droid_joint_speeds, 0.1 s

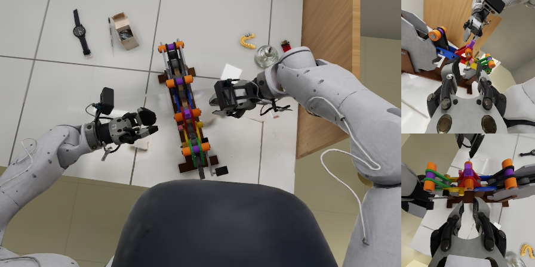R joints 23 -81 -65 -66 -28 -48 -46, 429 4 207, -28 77 -57, 94 34 -1, 20. L joints 72 -32 -46 -88 25 -54 14, 370 167 203, 35 -94 2, -81 -29 50, 33. Camera 177 14 1030, 21 2 -98, 11 -99 0

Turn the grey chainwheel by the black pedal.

[0.84, 0.33, -0.25, -1.65, 1.34, 0.81, 1.11, 1.00, 0.00, -0.01, 0.00, 0.01, 0.02, -0.01, 0.01, 0.72]
